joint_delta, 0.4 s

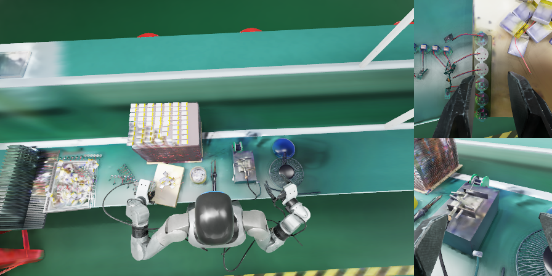R joints 18 -16 -70 -40 22 46 83, 164 -274 184, 87 41 -27, 42 -91 -4, 82. L joints 28 52 50 -43 -20 81 -57, 153 305 87, 49 -15 -86, -23 -97 3, 27. Camera 17 19 1101, 37 0 -93, -4 -100 -2

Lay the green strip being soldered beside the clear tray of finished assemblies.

L488508477516493498537499
